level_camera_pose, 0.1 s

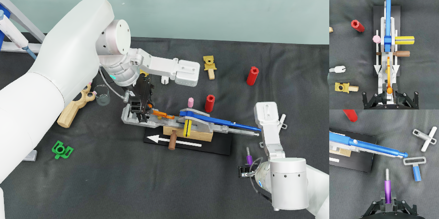R 203 911 303, -3 91 42, 100 1 6, 11. L -36 825 421, 29 96 -3, -17 1 -99, 11. Camera 955, 0 89 45, 100 0 0
R551728326497591542600501506011 L491706355529596497483501401011

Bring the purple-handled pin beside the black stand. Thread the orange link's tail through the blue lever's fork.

R550729326497591541600500508000 L491706355529596497484502401000
